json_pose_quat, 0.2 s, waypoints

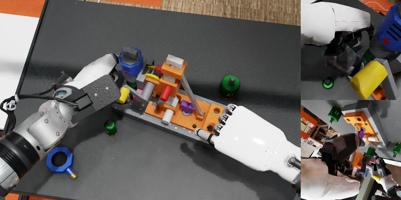R 313 -99 130, 32 56 -76, 14 77 62, 30, tips 11 82 183, 0 127 183, -11 82 116, -28 85 117, -46 87 119. L 429 49 73, 20 -69 -69, -96 -28 0, 30, tips 6 -78 185, -4 -127 181, -16 -84 118, -33 -83 117, -51 -87 118. Camera 93 -33 765, 40 6 -91, 14 -99 0
{"right": {"position": [0.313, -0.099, 0.130], "rotation": [0.133, 0.119, 0.932, 0.317], "gripper": 0.030, "thumb": [0.011, 0.082, 0.183], "index": [0.000, 0.127, 0.183], "middle": [-0.011, 0.082, 0.116], "ring": [-0.028, 0.085, 0.117], "little": [-0.046, 0.087, 0.119]}, "left": {"position": [0.429, 0.049, 0.073], "rotation": [0.235, 0.736, -0.552, 0.313], "gripper": 0.030, "thumb": [0.006, -0.078, 0.185], "index": [-0.004, -0.127, 0.181], "middle": [-0.016, -0.084, 0.118], "ring": [-0.033, -0.083, 0.117], "little": [-0.051, -0.087, 0.118]}}

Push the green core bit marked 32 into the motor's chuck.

{"right": {"rotation": [0.134, 0.118, 0.932, 0.317], "gripper": 0.035, "index": [0.000, 0.126, 0.183]}, "left": {"rotation": [0.237, 0.736, -0.552, 0.313], "gripper": 0.028, "index": [-0.004, -0.126, 0.180]}}
